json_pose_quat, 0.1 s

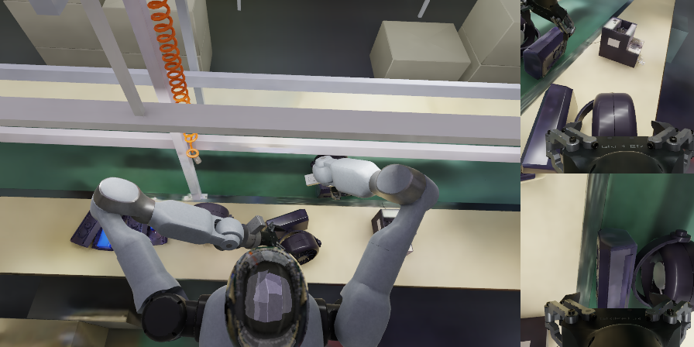R 584 -315 143, 32 -34 -88, 94 18 28, 101. L 310 -108 182, 16 -74 -65, -92 -35 18, 101. Camera -86 19 1341, 51 0 -86, 3 -100 2
{"right": {"position": [0.584, -0.315, 0.143], "rotation": [0.240, 0.641, 0.729, -0.021], "gripper": 0.101}, "left": {"position": [0.310, -0.108, 0.182], "rotation": [0.299, 0.768, -0.484, 0.294], "gripper": 0.101}}

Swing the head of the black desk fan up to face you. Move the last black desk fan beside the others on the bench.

{"right": {"position": [0.590, -0.320, 0.135], "rotation": [0.244, 0.643, 0.726, -0.021], "gripper": 0.102}, "left": {"position": [0.315, -0.118, 0.175], "rotation": [0.294, 0.770, -0.479, 0.302]}}
